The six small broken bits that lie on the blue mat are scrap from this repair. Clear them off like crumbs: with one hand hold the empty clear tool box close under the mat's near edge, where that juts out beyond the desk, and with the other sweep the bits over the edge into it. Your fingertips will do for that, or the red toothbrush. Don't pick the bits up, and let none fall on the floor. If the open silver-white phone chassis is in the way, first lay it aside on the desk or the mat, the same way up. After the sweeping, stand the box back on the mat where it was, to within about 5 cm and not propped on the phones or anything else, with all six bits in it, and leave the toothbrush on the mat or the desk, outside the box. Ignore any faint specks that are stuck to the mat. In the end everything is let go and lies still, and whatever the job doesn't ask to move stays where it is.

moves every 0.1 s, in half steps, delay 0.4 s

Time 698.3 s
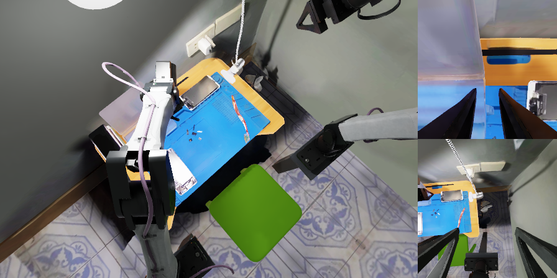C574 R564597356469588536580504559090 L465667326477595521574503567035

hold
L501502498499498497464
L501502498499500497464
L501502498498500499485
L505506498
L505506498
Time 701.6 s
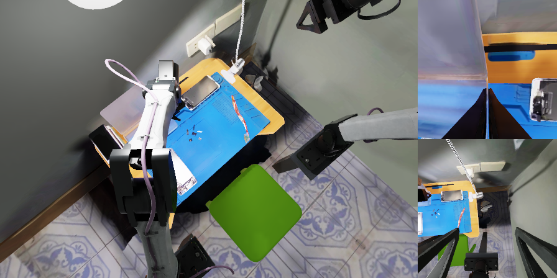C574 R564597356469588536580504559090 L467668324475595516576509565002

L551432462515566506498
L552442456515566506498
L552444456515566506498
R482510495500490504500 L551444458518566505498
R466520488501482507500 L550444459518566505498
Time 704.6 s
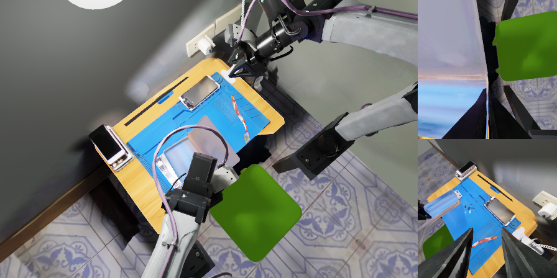C574 R515628338428568483497520598044 L505658257521595522555508417002

R424510471502456529494 L524484458509552500498
R431504475503460527500 L521484463507546499498
R434516467501458526493 L521486463508548498498
R434518463501456526493 L522486462508550498498
R440512468501460523500 L520486465508544498498
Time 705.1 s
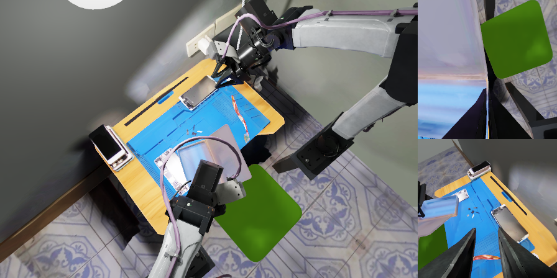C574 R504636333428562467474520595033 L509658251526595517533508406002

R439518466500458525493 L520488465508548498498
R438520463498456524493 L518488464506552497498
R448516466497462521500 L516488468506546497498
R448526457495458518494 L517490466506548497498
R449530453493454517494 L517492466506552497498
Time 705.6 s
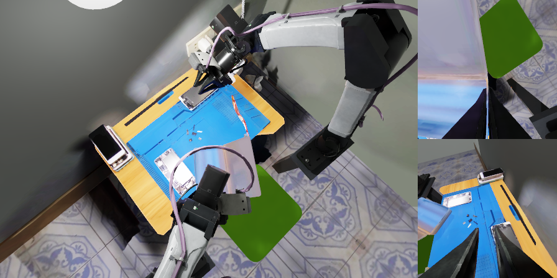C574 R491642329431555452451514586024 L512658245529595510509508401002

R454522460494460515500 L515494469504546497498
R458532453492458514495 L513494468504548497498
R461534451490456513495 L514492471504552497498
R464526457489462512500 L514488476505546496498
R466534451488460509493 L516490479506550494498
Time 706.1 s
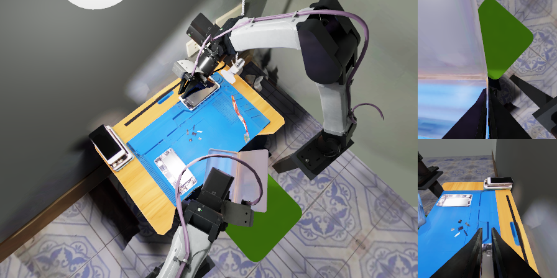C574 R479646327437549440433505574014 L514659242532595505488509401002

R472536448487458507493 L517490482506550494498
R474528453487464507500 L516490484506546494498
R495536444483474497500 L515488486506544494498
R506538448483486493500 L514488487506542494498
R505538462484494491500 L513488489504538493498
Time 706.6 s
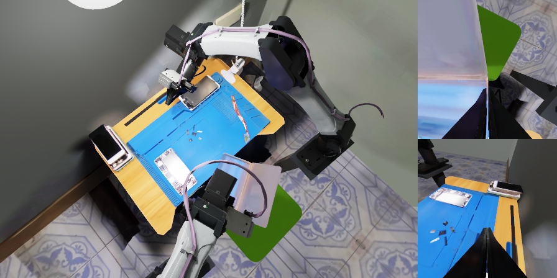C574 R465653322449544426416493554000 L515661237531595495462508408002

R500528468486498492500 L511488488504534493498
R501524470487500495500 L509486489504528493498
R504522468487498495500 L509486489503524495498
R506508469489498496500 L510486490503520495498
R498482476493500505500 L510486490503520495498
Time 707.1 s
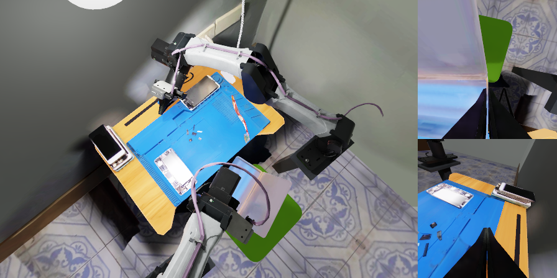C574 R460659316458542420410490542000 L516663236530595490444508417002

R499480477491500504500 L510486490503518495498
R498474478493500505500 L509486492503518495498
R494466483494498506500 L509486492503514495498
R495462484493498505500 L508484493503512495498
R496460486494498503500 L510482494503510495498
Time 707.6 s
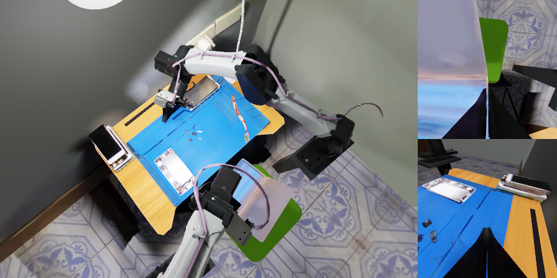C574 R462668313460542419410496542000 L516664236529595487438509422002

R496460486492500502500 L510482494503510495498
R498460487492500502500 L509482496503510495498
R498460487492498502500 L509482496503510495498
R499462486492498502500 L509482496503510495498
R499460486492498502500 L509480496503508495498
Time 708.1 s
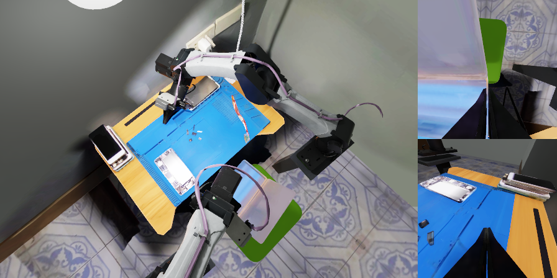C574 R462670311459542419410495543000 L516665235529595486435509424002

R501464487492498502500 L509480496503508495498
R501464487492498502500 L509480496503508495498
R502464485492498502500 L509480496503508495498
R501464487492498502500 L509482496503508495498
R501464487492498502500 L509482496503508495498
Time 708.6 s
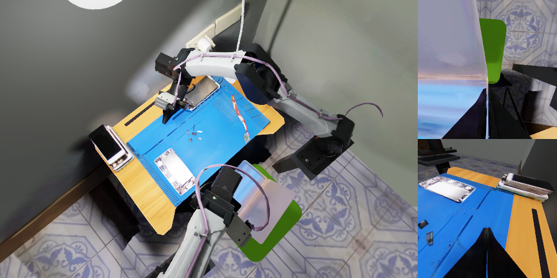C574 R461670312459542419410494543000 L516665235529595486435509425002

R501462487492498502500 L507482495503508495498
R501462487492498502500 L506484494503506495498
R502462485492498502500 L506484494502506497498
R502462485492498502500 L506484494502506497498
R501462487492498502500 L506484494502506497498
R499462486492498502500 L505484496502506497498
R499462486492498502500 L505484496502506497498
R499462486492498502500 L505484496502506497498
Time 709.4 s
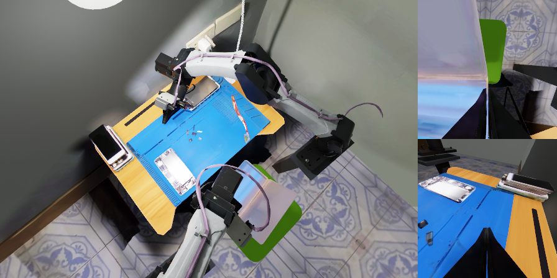C574 R461670312459542419410494543000 L516664235529595486434509425002

R499462486492498502500 L505484496502506497498
R499462486492498502500 L505484496502506497498
R501464487493498501500 L505484496502504497498
R501472489494498499500 L504488497
R503486495 L502492497
R503496499 L501496498
hold
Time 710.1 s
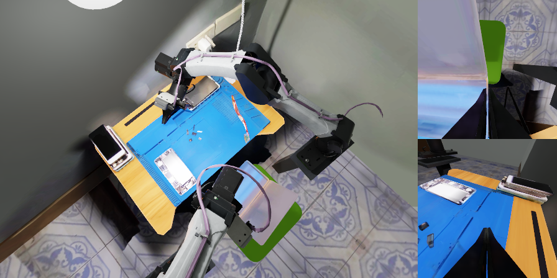C574 R461668311459540418410493543000 L517664235529595486433509426002

R503502499
R503504499
R503506499
R503506499
R503506499
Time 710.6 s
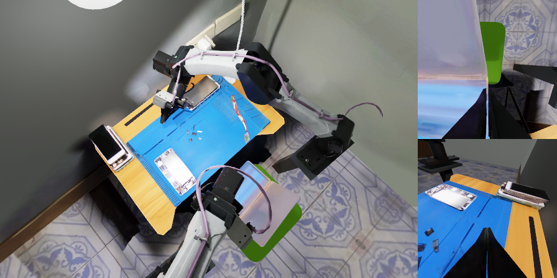C574 R461664310459539418410494542000 L517663235530594486433510427002

R503506499
R503506499
R504506500
R504506500 L499520497
R503506499 L499538497
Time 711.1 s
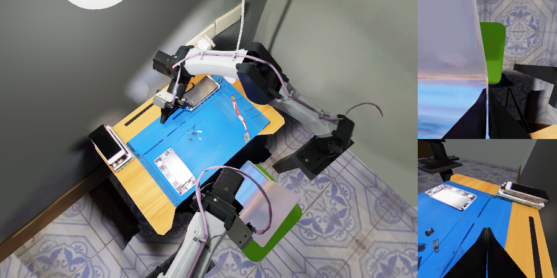C574 R461664310459539417410494542000 L517662235530594486433511427002

R503506499 L498568495497498501498
R503506499 L498594492494498503498
R503506499 L498580495
R503506499 L495572509
R503506499 L492568523505496498498
R503506499 L476556535
R503506499 L462540538
R503506499 L469520535
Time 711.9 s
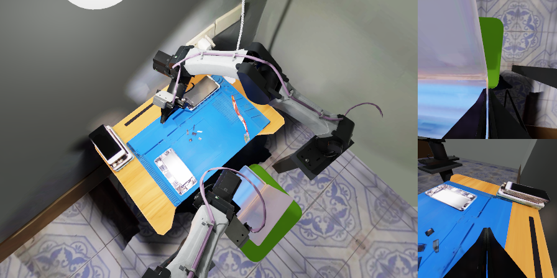C574 R461664310459539417410494542000 L516673233528594482432507427002

R505508498 L474512534
R509510496 L475510527
R510512494 L468512524
R509512496 L469512515495500504498
R504504497 L471510507493500505498
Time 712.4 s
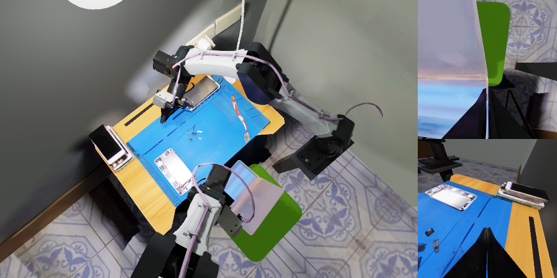C574 R461664310459539417410494542000 L513680238530594485434509425002

R504500497 L474508501493500505498
R505500496 L475506500493500505498
R506502494 L475506500493500505498
R506506494 L475506500493500505498
R503504495 L477508496493498505498
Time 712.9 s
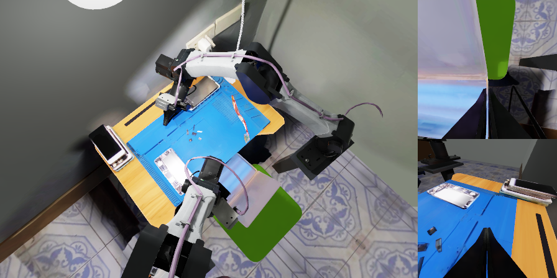C574 R463667309460539417409497542000 L510679245531594487433512427002

L480512491492498507498
R497498501 L484514488492498507498
R497496501 L485514489492498507498
R497496501 L484514491493498505498
R499496502 L486514492493498505498
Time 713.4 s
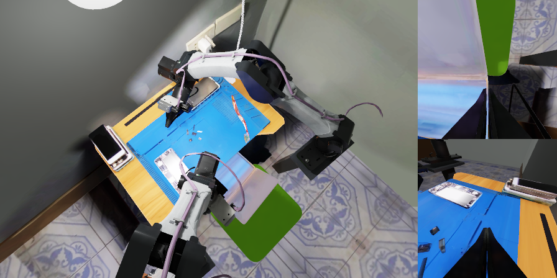C574 R465668308460539417409497542000 L508678247532594488433513427002

R499496502 L485514489493498505498
R500496500 L485514489493498505498
R499496502 L485514489494498506498
R499496502 L485514489493498505498
R500496500 L485514489493498505498
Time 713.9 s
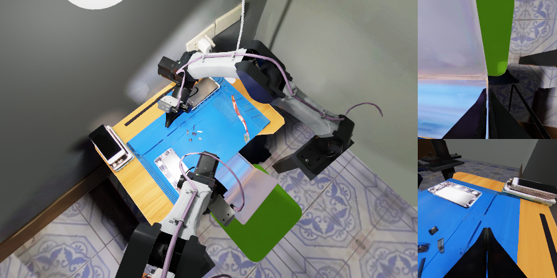C574 R465668308460539417409496542000 L508678247531594487433512427002

R500496500 L485514489493498505498
R500496500 L485514489492496507498
R505500496 L485514489492496507498
R509504492 L486510492494496506498
R516510484 L489508496497496505498
R518514480 L489508496497498505498
R519516479 L489508496497498505498
R518516480 L489508496497496505498
